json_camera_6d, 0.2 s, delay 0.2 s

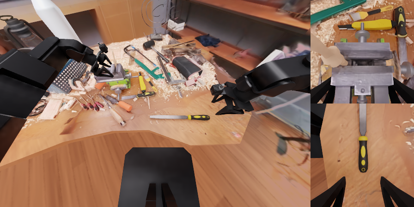R 250 15 376, -27 48 84, 3 -87 50, 54. L -249 -185 531, 63 31 71, 17 84 -52, 74. Base. Camera 465, 0 -51 -86
{"right": {"position": [0.250, 0.015, 0.376], "rotation": [-0.963, -0.158, -0.219, 0.028, -0.865, 0.500], "gripper": 0.054}, "left": {"position": [-0.249, -0.185, 0.531], "rotation": [0.759, -0.445, -0.476, 0.169, 0.840, -0.516], "gripper": 0.074}, "base": [0.000, 0.000, 0.000]}

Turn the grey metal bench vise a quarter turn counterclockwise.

{"right": {"position": [0.250, 0.015, 0.376], "rotation": [-0.963, -0.157, -0.219, 0.027, -0.865, 0.500], "gripper": 0.055}, "left": {"position": [-0.250, -0.195, 0.508], "rotation": [0.749, -0.528, -0.400, 0.293, 0.806, -0.514], "gripper": 0.033}, "base": [0.000, 0.000, -0.001]}
